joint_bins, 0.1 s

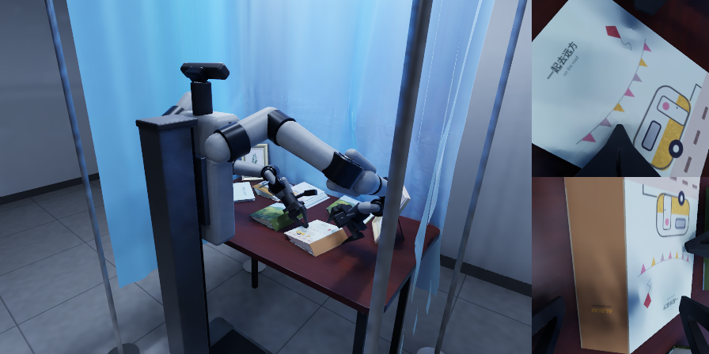R joints -15 72 -24 -92 -82 -78 10, 304 -309 50, -12 61 -79, 21 79 58, 89. L joints -26 19 -66 -102 41 45 -12, 295 -183 34, -9 -74 -66, -90 -23 38, 0. Camera -636 -760 626, 72 60 -34, 64 -77 0

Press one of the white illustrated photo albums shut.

128 128 128 128 128 128 128 255 128 128 128 128 128 128 128 0
